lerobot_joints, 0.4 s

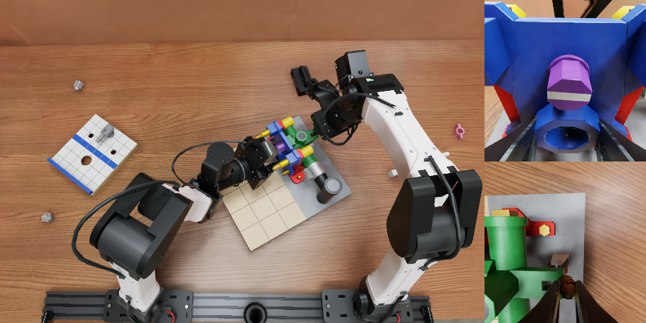R joints 7 109 89 -58 -12 -19, 402 -158 123, 17 23 -96, 48 -87 -12, 14. L joints -29 110 37 55 30 9, 342 -51 99, 46 -85 -27, -88 -47 0, 44. Camera 25 33 888, 36 0 -93, 0 -100 0
{"right_j1.pos": 7.3, "right_j2.pos": 109.4, "right_j3.pos": 89.2, "right_j4.pos": -57.9, "right_j5.pos": -12.2, "right_j6.pos": -19.0, "right_grip.pos": 15, "left_j1.pos": -29.4, "left_j2.pos": 110.0, "left_j3.pos": 36.8, "left_j4.pos": 55.2, "left_j5.pos": 29.7, "left_j6.pos": 9.5, "left_grip.pos": 47}

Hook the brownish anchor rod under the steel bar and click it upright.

{"right_j1.pos": 8.6, "right_j2.pos": 106.9, "right_j3.pos": 87.5, "right_j4.pos": -56.8, "right_j5.pos": -12.8, "right_j6.pos": -17.9, "right_grip.pos": 0, "left_j1.pos": -29.8, "left_j2.pos": 109.7, "left_j3.pos": 36.6, "left_j4.pos": 55.3, "left_j5.pos": 29.3, "left_j6.pos": 9.3, "left_grip.pos": 0}
